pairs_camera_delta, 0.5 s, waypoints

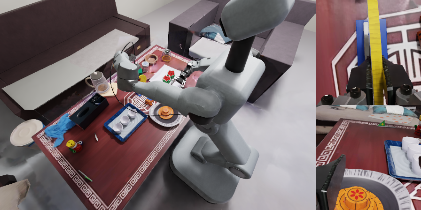R 124 -132 1083, -62 70 -35, -79 -57 23, 67. L -169 -220 1177, 22 31 92, 75 55 -37, 8. Camera 1035, 0 -56 -83

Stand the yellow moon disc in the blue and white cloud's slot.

R: position x=+0 y=+0 z=+0 rotation rx=+0.1 ry=+0.0 rz=+0.0 grip=+1 | L: position x=+1 y=+3 z=+7 rotation rx=-0.4 ry=+0.4 rz=+0.2 grip=-8
